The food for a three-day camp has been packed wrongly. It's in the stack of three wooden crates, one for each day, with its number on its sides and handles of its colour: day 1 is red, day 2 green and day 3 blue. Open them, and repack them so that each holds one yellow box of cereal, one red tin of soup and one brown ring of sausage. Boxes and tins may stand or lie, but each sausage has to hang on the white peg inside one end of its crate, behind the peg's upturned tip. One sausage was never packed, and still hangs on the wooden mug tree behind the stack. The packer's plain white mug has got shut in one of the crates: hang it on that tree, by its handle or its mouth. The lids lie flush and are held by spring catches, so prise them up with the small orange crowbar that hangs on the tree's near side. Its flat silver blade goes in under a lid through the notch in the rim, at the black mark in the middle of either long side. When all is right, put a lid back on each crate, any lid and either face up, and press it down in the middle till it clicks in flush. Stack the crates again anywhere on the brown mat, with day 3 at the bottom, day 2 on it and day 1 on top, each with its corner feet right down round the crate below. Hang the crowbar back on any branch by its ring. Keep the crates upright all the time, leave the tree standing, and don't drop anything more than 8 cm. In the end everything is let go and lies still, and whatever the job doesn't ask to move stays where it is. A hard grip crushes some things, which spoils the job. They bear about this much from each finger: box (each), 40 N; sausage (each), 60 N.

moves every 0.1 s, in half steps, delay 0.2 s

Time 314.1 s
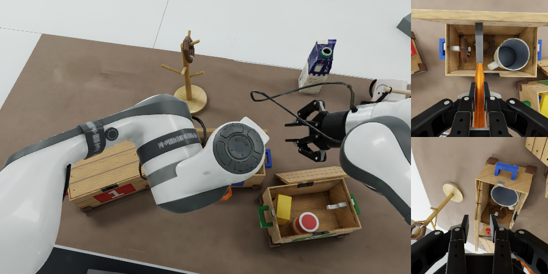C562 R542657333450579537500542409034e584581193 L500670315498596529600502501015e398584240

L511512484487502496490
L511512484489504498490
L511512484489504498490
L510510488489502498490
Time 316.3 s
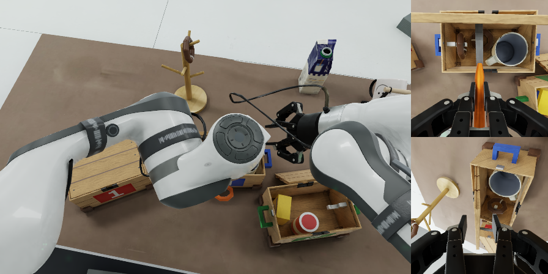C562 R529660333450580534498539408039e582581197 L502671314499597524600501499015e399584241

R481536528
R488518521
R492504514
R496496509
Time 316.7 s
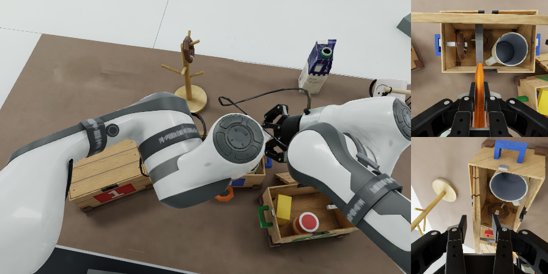C562 R525668336452581534499538408039e580581204 L502671314499597524600501499015e399584241

R497494505
R496498503
hold
hold
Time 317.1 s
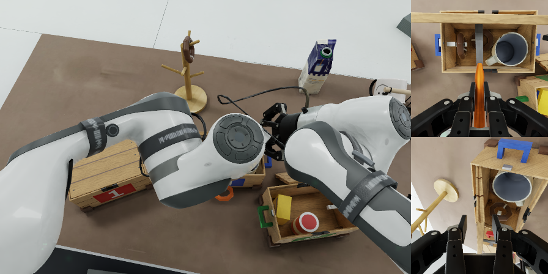C562 R524668337452580535498539408039e580582205 L502671314499597524600501499015e399584241

R504504497
R504504497
R504504497
R504504497
R504504497
R504504497
R504502499
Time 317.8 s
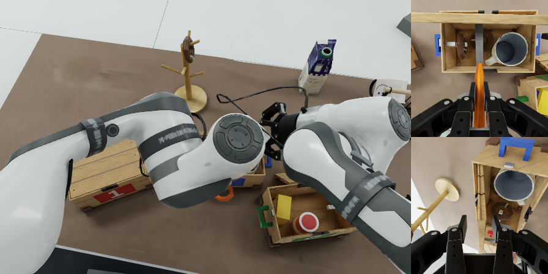C562 R524667338451580536498540408039e580582205 L502671314499597524600501499015e399584241

hold
hold
hold
R502498500498500500460
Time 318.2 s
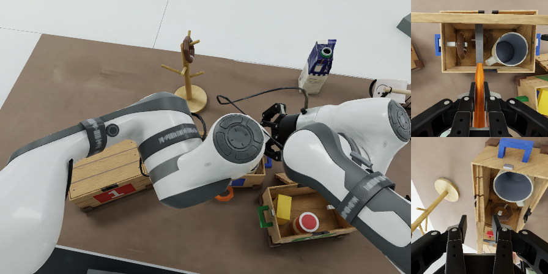C562 R524668338452580536498540408039e580582205 L502671314499597524600501499015e399584241

R502498500498500500460
R502498500498500500463
R500498498498500500480
R500498498498500500489
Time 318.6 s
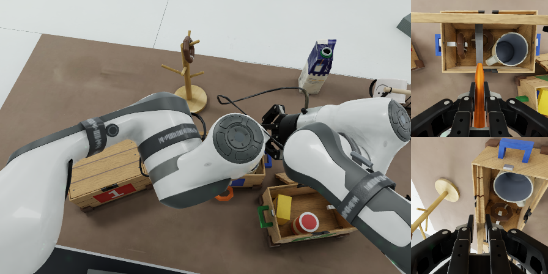C562 R524668338452580536498540408015e580582205 L502671314499597524600501499015e399584241

R500498498498500500489
R500498498498500500489
hold
hold
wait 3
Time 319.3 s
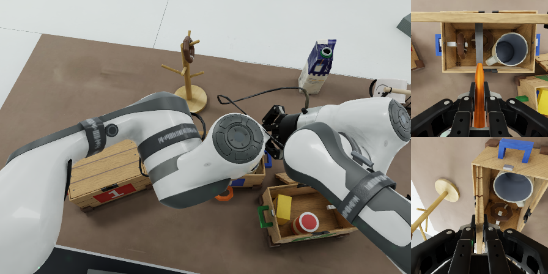C562 R524668338452580535498540408011e580582205 L502671314499597524600501500015e399584241

hold
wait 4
L500504478
L499508455
R500480498 L476504429500498498490
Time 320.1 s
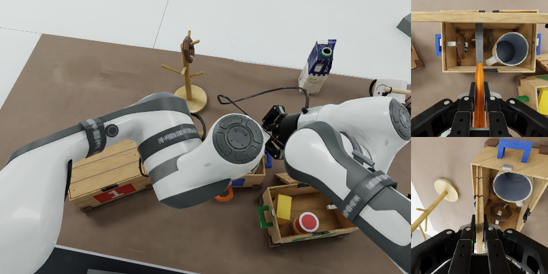C562 R524668337451580535498539408011e580582205 L501671313499597524600501500015e399584240

R500462498 L452496412
R502438500 L405494411491492498490
R503418504 L365494412481484496490
R539432533510498500490 L336500420470476494490
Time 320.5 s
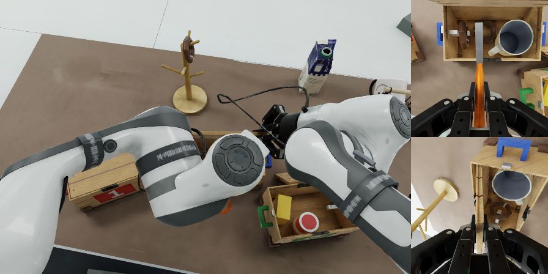C562 R524666337451580534498538407011e580582205 L499672305497597524600503500015e395583236

R575456561516498501490 L323504427466474492490
R598504583518496499490 L321508431465474488490
R600540597516494501490 L325512430465474487490
R563578594513494502490 L331512429464472485490
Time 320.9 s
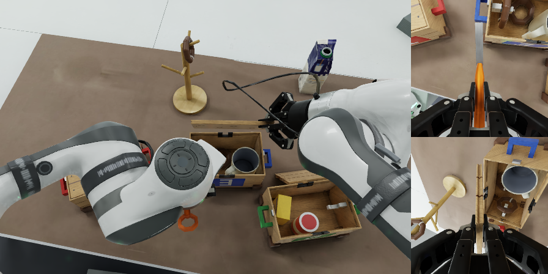C562 R529657341451579537498541409011e581581204 L476673295494599511599504513015e380583224

R529604588509496502490 L333512429466472482490
R505618577508498500490 L352520433470476481490
R494620564508498500490 L370530438474478481490
R493614548508498500490 L417542463482486483490
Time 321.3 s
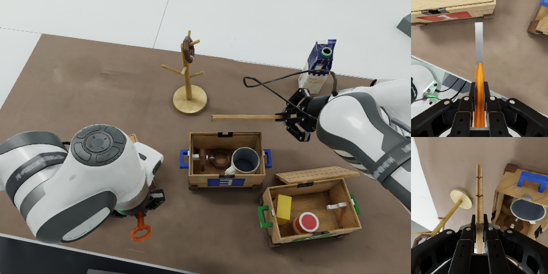C562 R540667350450578539499544410011e581583212 L449676286496600493596505528015e364588211

R492606534508498500490 L457552488489492486490
R494588524508500498490 L486538513494498489490
R496574519508500498490 L501522535498500490490
R496556513508500498490 L508506533498500490490
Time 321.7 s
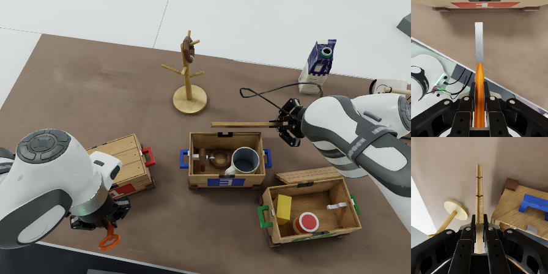C562 R540685354449577538499544410011e580586223 L433683282501599485594505535015e356595202

R498542511508500498490 L512498528498502492490
R500532508507500497490 L512496520499502494490
R502528508507500497490 L513494516499502494490
R502520508507500497490 L515494515499502494490
